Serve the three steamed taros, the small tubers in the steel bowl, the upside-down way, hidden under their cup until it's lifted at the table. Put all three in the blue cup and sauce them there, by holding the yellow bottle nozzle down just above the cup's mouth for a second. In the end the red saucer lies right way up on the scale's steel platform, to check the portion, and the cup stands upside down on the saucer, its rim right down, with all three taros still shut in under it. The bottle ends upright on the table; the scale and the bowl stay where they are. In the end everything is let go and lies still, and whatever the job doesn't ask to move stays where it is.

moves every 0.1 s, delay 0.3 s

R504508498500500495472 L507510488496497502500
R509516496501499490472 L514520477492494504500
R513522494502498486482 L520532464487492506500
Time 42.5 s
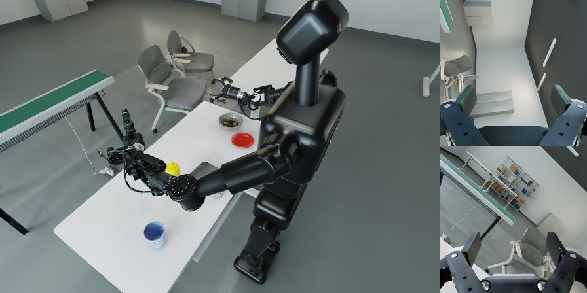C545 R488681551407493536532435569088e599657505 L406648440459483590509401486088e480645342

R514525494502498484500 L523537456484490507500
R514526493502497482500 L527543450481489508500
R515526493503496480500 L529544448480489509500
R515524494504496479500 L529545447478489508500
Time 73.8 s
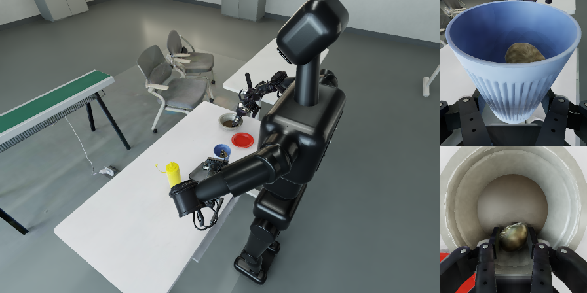C545 R526750545474595514543499590041e578648505 L504714438513538591598511481065e480644339

R501487498
R502473498
R500462500500499502490
R499459499501497502490
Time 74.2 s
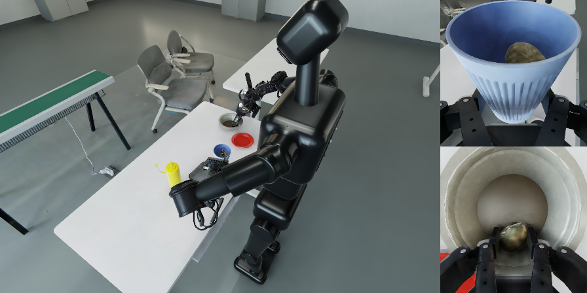C545 R527749544475596514543498590041e580645507 L504714438513538591598511481065e480644339

R498454489500490502490
R496449481500485503490
R495445471500482504490e521451508
R494443461500481504490e519450504
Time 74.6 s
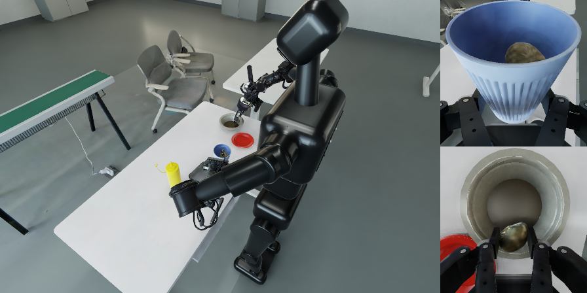C545 R528734541473596512536499593041e588633513 L504714438513538591598511481065e480644339

R491443454501481504490
R489447451501482504490
R489453446501484504490
R487456443501484504490
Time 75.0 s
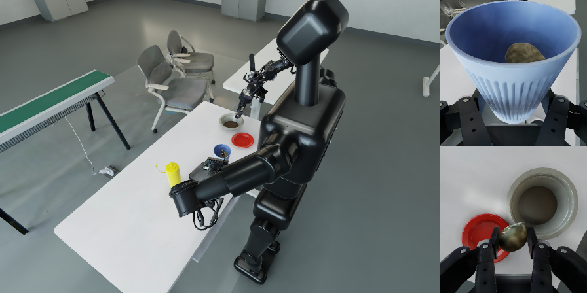C545 R527713525468595504510500599041e596617515 L504714438513538591598511481065e480644339

R487460439500484504490e495473494
R486462440500485504490e489471492
R485464438501484504490
R485468436501484504490
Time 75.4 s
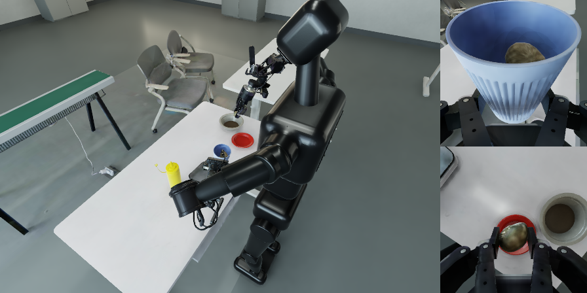C545 R523696501464593496488500599041e598607514 L504714438513538591598511481065e480644339

R485472433501484504490
R484474432501485505490e466474481
R483479432501484505490e461471475
R483482433502483505490
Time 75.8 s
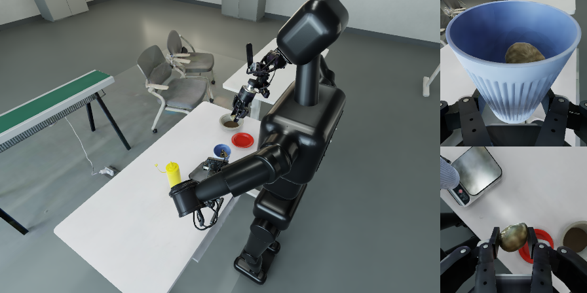C545 R518684476462592489467498594041e590598510 L504714438513538591598511481065e480644339

R483489434501483506490
R483495436501483507490
R485506449501484506490e464495471
R485513460501485507490e469500475
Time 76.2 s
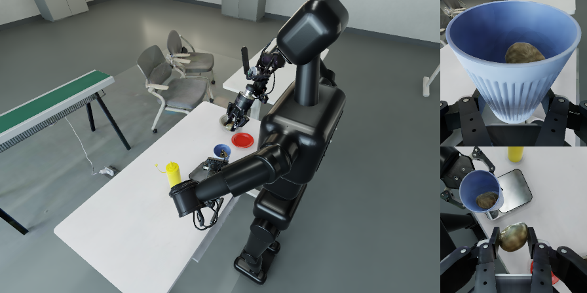C545 R512677448458589481448494585041e575591501 L504714438513538591598511481065e480644339

R489520479501491504490
R492523490500496501490
R493524497
R493523496
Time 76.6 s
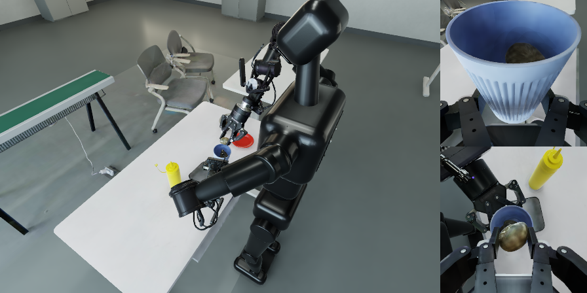C545 R506682432455585473433487573041e563592492 L504714438513538591598511481065e480644339

R493522497
R493522497
R495513499
R498504499
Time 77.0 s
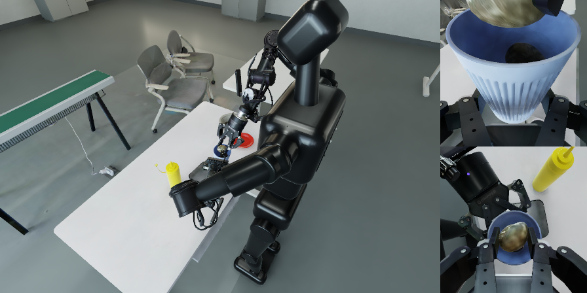C545 R503692430456585473432487572041e557598490 L504714438513538591598511481065e480644339

R498499499
hold
R499499500
R498499500
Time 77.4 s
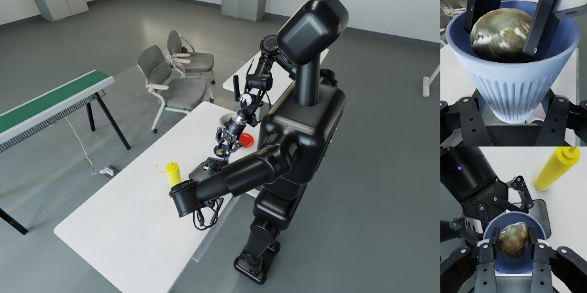C545 R502695430456586473432488572041e555601489 L504714438513538591598511481065e480644339

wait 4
R500499500500500500514
R500500500500500500506
hold
hold
hold
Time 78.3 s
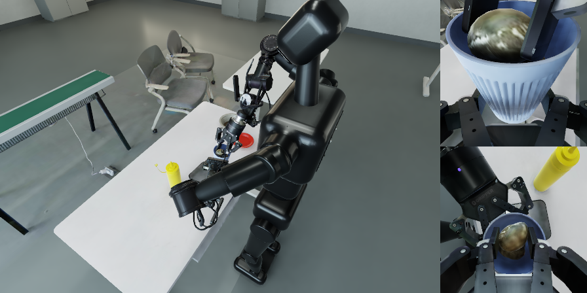C545 R502695430456585473432488572047e555601489 L504714438513538591598511481065e480644339

hold
R504487501
R508475502
R510469505499495501500
R513470508498491501500
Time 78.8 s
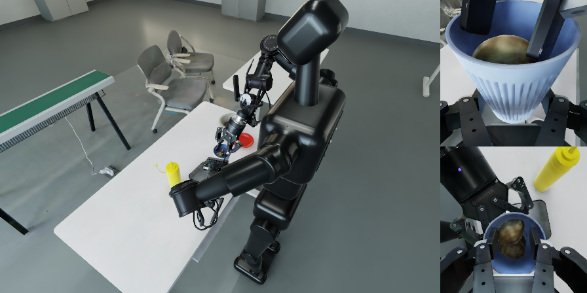C545 R503694430456586473432488572046e557599490 L504714438513538591598511481065e480644339

R520478523498485503500
R527485534498478505500
R532505548500483506500 L488503489500495498490
R531519554503488508500 L477506478499490497490
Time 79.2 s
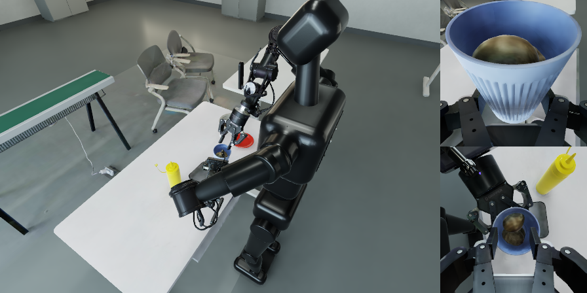C545 R509682433458584464422487561046e567594497 L504714438513538591598511481065e480644338

R533531552506493508500 L465514464497484495490
R531535550507497510500 L459516457498480493490
R532539546508500510500 L454520451497478493490e516502465
R532541545510502510500 L452522448496477493490e518502465
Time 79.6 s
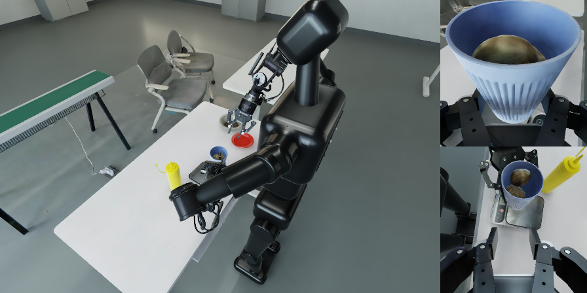C545 R520688454457581460413473541046e586596508 L497715431504537593600506493065e482644333

R533542542511503510500 L452524446496477493490
R534544541512505510500 L454525447496478493490
R536546541514507510500 L455527450496478495490
R538547540516508510500 L457528452496479496490e518512484
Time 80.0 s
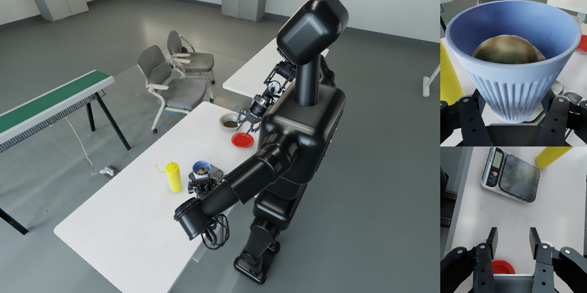C545 R531703474442577472419452534046e598605514 L478722412479541589597496525065e487644322

R541547536517509509500e518552503 L465531460496483498490e520519487
R542547532517509509500e540561495 L472534464496485500490
R540541527515510508500 L484532476496490502490
R542539527515511507500e568555471 L490527487497494505490
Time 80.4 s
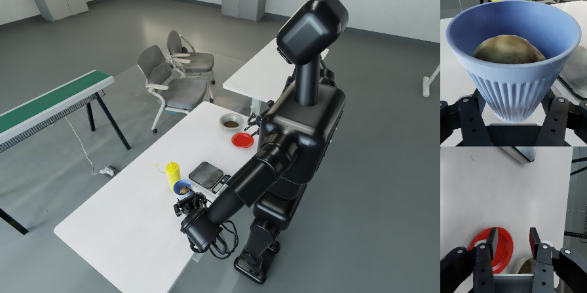C545 R543720491427568497434430526046e606620515 L459733393456546577585493553065e492648318

R539533524514510505500e564546464 L496521495499498504490e517524503
R538530521512510503500e555539461 L500517498e518520500
R530522512507508500500e536523472 L502515496
R518512501501504498500 L502514497
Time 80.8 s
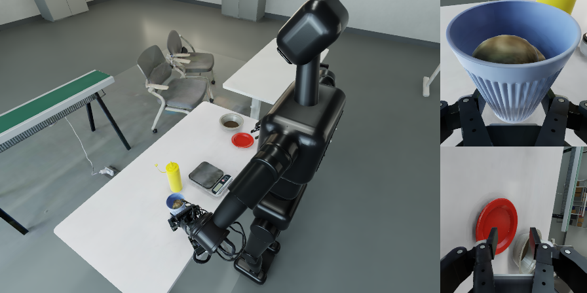C545 R552731501418556516447417517046e623639510 L453743387447546571580499560065e497656319

R503502498 L500507499
L501503499e507504498
Le506503497
L501502497
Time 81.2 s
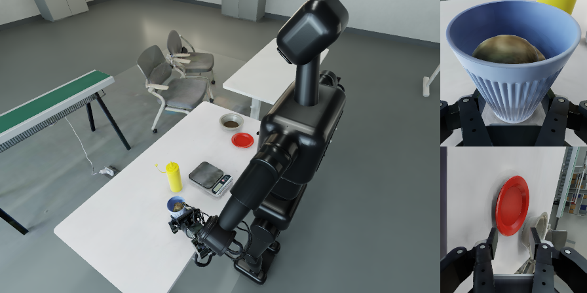C545 R559736504420554524448416515046e634646502 L454748387447547571580499560065e501661320

L500502498
L500501498
hold
hold
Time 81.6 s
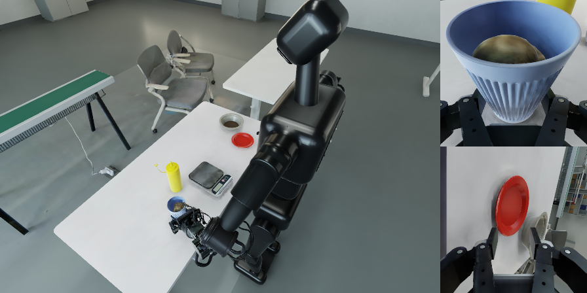C545 R559736504420554524448416515046e634646502 L454748386447547571579499561065e503662320

hold
L501501499499499500524
L500501500499499500524
L500500500500500500520
L500500499500500500505
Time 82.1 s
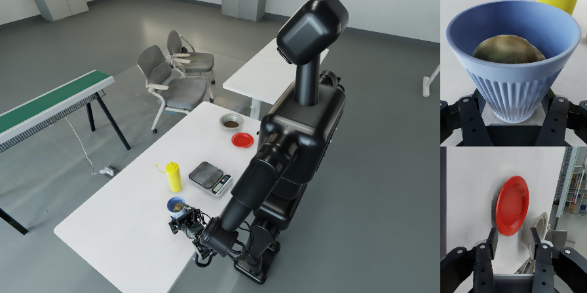C545 R559736504420554524448416515046e634646502 L454748387446547570579499561067e503662320

hold
hold
hold
L504493494
